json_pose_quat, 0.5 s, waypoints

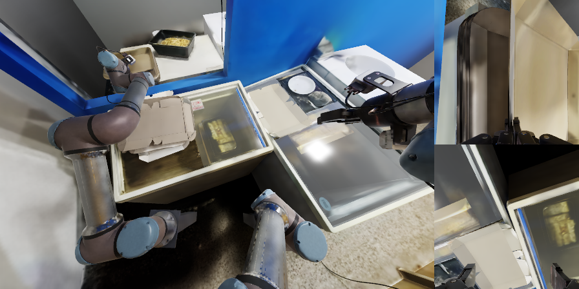R 366 -364 416, 47 -1 -88, 1 100 -1, 88. L 960 675 201, 68 29 -67, 62 26 74, 3. Camera 99 15 749, 46 2 -89, 2 -100 -1
{"right": {"position": [0.366, -0.364, 0.416], "rotation": [0.245, 0.006, 0.970, -0.006], "gripper": 0.088}, "left": {"position": [0.960, 0.675, 0.201], "rotation": [0.222, 0.504, 0.763, 0.339], "gripper": 0.003}}

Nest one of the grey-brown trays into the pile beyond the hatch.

{"left": {"position": [0.963, 0.676, 0.184], "rotation": [0.227, 0.501, 0.764, 0.337], "gripper": 0.000}}
